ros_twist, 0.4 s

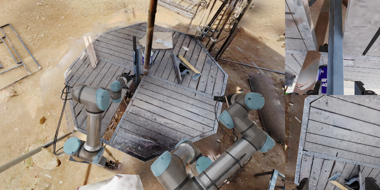R 379 -494 422, 49 2 -87, -1 100 1, 87. L 714 161 122, 82 -26 -50, 25 96 -8, 55. Camera -149 -61 1298, 49 7 -87, 15 -99 0

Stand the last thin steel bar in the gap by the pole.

right_twist: {linear: {x: 0.000, y: 0.000, z: 0.000}, angular: {x: 0.00, y: 0.00, z: 0.00}}
right_gripper: {position: 0.087}
left_twist: {linear: {x: -0.204, y: 0.052, z: 0.152}, angular: {x: 0.00, y: 0.00, z: 0.00}}
left_gripper: {position: 0.055}
